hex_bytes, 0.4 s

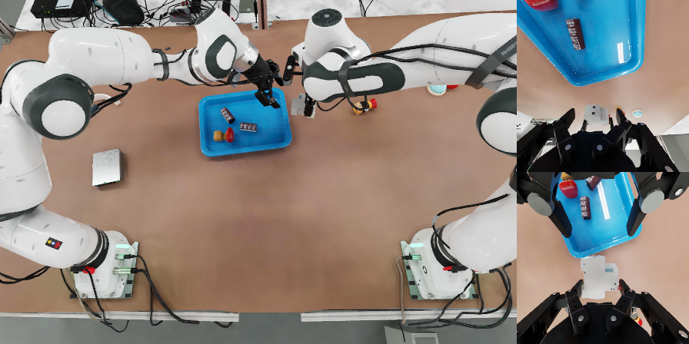R 124 882 607, -1 100 0, 23 0 97, 77. L 27 857 630, 56 82 -13, 22 0 97, 88. Camera 1029, -5 92 38, 100 6 0

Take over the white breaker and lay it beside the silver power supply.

80B7FC8028008008009477FE801808804804802000
